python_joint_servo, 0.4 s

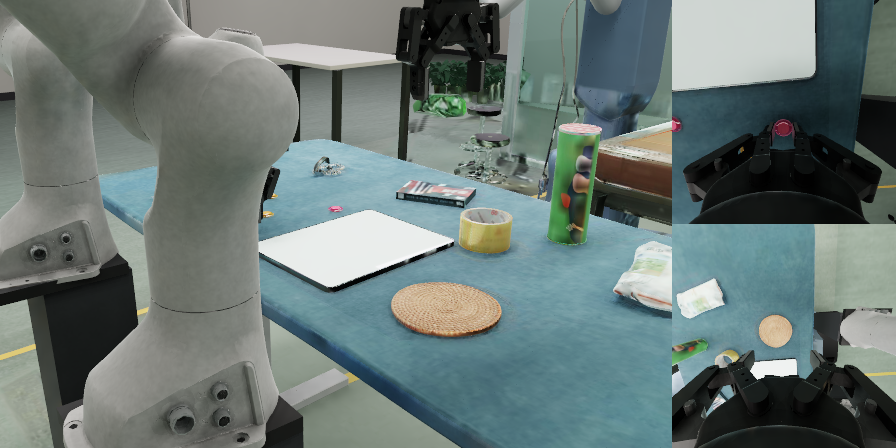R joints 0 -41 0 -153 -1 112 46, 333 -256 319, 1 -1 -100, -100 2 -1, 85. L joints -1 2 -6 -171 3 173 37, 309 210 32, 0 0 -100, -100 2 0, 27. Camera -265 -823 449, 56 75 -35, 80 -60 0
right.servo_j([0.007, -0.721, -0.005, -2.665, -0.017, 1.958, 0.805])
right.gripper.move(0.085)
left.servo_j([-0.019, 0.040, -0.096, -2.982, 0.045, 3.023, 0.649])
left.gripper.move(0.027)

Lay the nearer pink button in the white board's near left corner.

left.servo_j([-0.112, -0.129, -0.210, -2.987, -0.091, 2.858, 0.580])
left.gripper.move(0.000)
